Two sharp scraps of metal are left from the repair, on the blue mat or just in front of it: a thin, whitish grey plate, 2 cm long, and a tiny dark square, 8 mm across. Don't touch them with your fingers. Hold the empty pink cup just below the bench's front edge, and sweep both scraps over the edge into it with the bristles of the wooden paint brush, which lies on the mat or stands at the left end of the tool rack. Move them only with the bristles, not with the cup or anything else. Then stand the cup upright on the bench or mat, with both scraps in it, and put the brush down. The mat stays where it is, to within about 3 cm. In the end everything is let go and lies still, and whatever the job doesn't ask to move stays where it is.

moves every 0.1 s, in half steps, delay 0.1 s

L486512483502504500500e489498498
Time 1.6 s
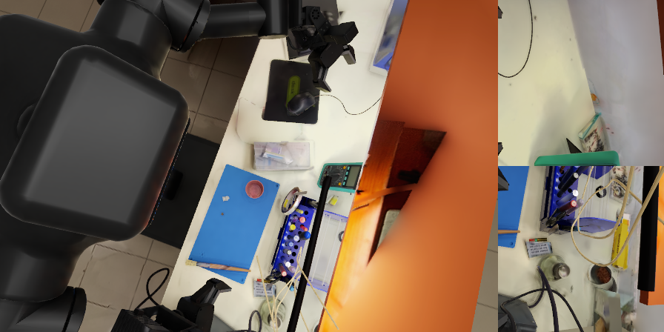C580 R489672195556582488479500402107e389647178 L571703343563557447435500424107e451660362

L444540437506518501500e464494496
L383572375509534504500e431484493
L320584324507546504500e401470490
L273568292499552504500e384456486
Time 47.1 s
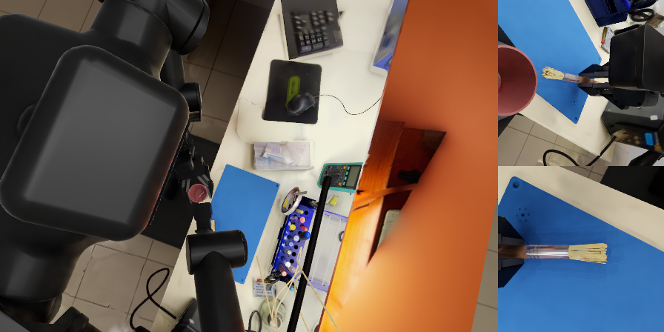C580 R475733220503599487599499515013e487618178 L465728260522550416403499474053e447649375

R504502491 L529500493
R501504494 L527500492
R500504498 L527502492
R500504498 L529502493
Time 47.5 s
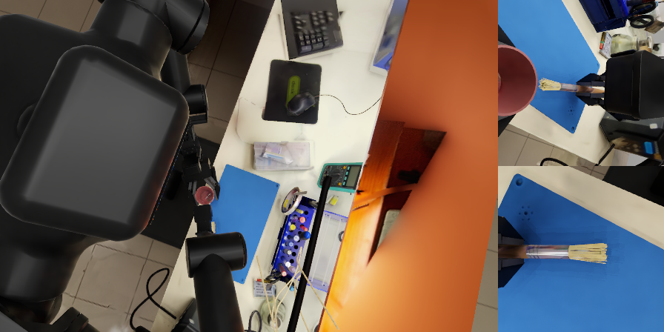C580 R475733219504599486599498517013e487618178 L470729258522550416403499474053e449651374

R500504498e490512494 L525502494
R500504498e490512492 L519502495
R496504501 L518502496
R498504500 L519502495
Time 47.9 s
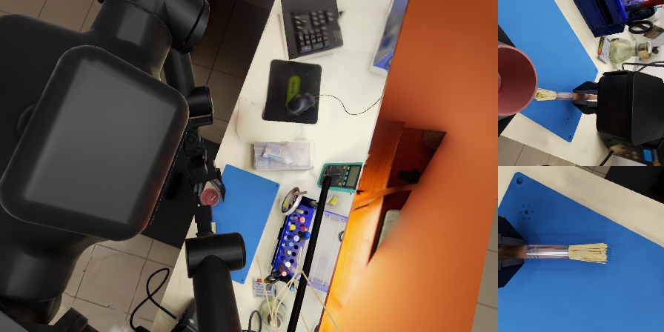C580 R475734218504599486599498517013e486619177 L473729257522549416403500474053e450652373

R500504500 L519504495
R500504498 L518504498e494504493
R500504500 L516504498e495504495
R500504500 L512504499
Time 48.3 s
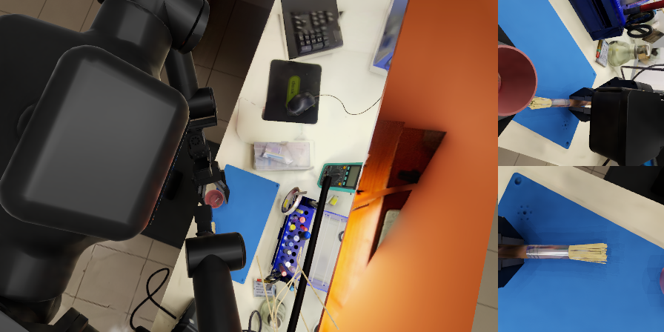C580 R475734219504599486599499517013e486619177 L477729256523549416403500474053e450653372

L510504500
L510504500
R502502500 L510504500
R502504500 L508506500
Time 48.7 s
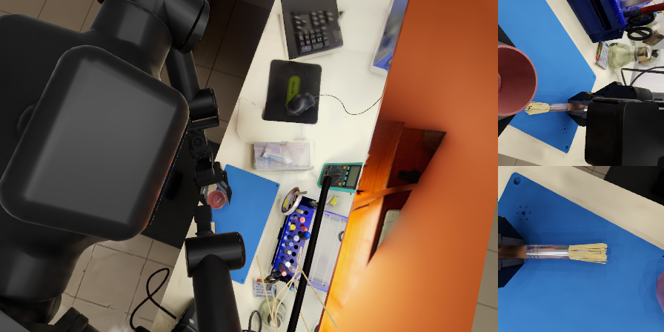C580 R475735219504599486599499517013e486620177 L478729255523549416403500474053e450653372

L508506500
Re492508494 L508506500
R498502500e492508494 L508504500
R496502501 L508504500
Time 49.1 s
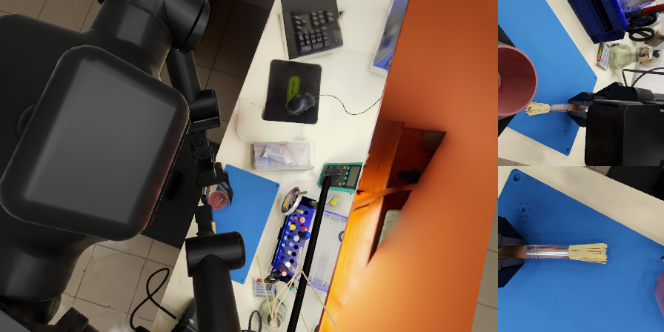C580 R475735218504599486599498517013e486620177 L479730255523550416403500474053e450654371

L508504500
L508504500
R500502498 L508504500
L506504501
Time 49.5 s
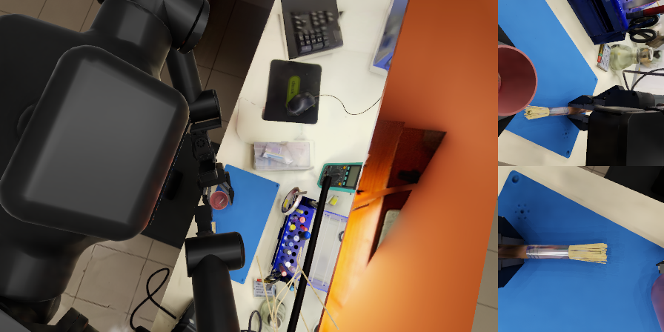C580 R475735219504599486599498517013e485621177 L479731255523550416403500474053e451654371

L504504501
R500502498 L504504501
R500504500 L506506501
L506506501
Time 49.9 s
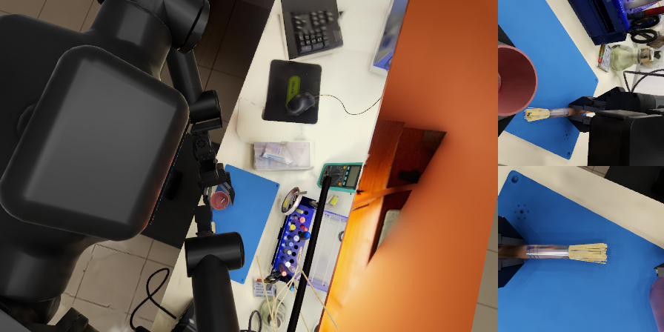C580 R475736219504599486599499517013e485621177 L480732255523550416403500474053e451655370

L506506501
L504504501
hold
hold
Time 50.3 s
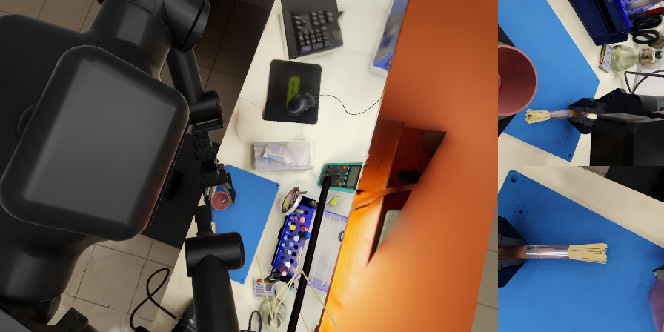C580 R475736218504599486599499517013e485621177 L480732255523550416403500474053e451655370

hold
hold
R500500500500500502526 L502500500500500500525
R500500500500500502525 L500500500500500500525
R502500500500500500521 L500500500500500500521
